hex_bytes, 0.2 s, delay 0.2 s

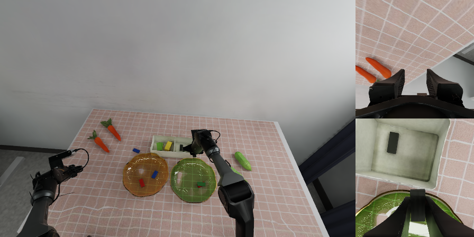R 111 798 495, -6 97 25, 99 3 14, 17. L -489 761 355, -25 82 51, -90 1 -45, 36. Camera 903, 2 73 68, 100 -3 0

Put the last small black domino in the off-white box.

9207B487881B8928A6F7A800800800800800800A33
